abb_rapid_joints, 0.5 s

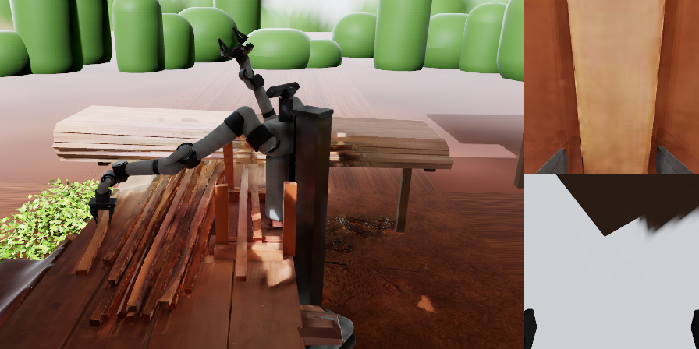R joints -35 20 7 -142 2 11 -6, 435 -105 730, 37 40 84, -16 -86 48, 89. L joints -41 34 -2 -40 -46 20 -75, 547 544 26, 7 5 -100, -67 -73 -9, 49. Torso joints 539. Base. Camera -1036 1462 853, 59 -73 -34, -78 -63 0
T_ROB_R: MoveAbsJ [-34.9,19.5,6.9,-142.4,2.4,10.9,-5.9], vmax, fine, tool0;
T_ROB_R: g_MoveTo 89.4;
T_ROB_L: MoveAbsJ [-41.4,34.1,-1.9,-40.4,-45.7,20.1,-75.4], vmax, fine, tool0;
T_ROB_L: g_MoveTo 48.9;
Set_torso [539.0];
Set_base [0.0,0.0,0.0];

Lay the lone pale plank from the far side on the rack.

T_ROB_L: MoveAbsJ [-41.1,34.2,-2.6,-40.8,-45.2,20.1,-75.3], vmax, fine, tool0;
T_ROB_L: g_MoveTo 0.0;
Set_base [0.0,-0.1,0.0];
